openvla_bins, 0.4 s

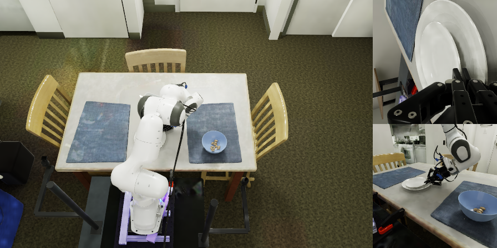R -171 52 1787, -74 64 21, 44 23 87, 5. Camera 1563, 1 -54 -84

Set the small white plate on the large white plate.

128 127 127 128 128 128 60
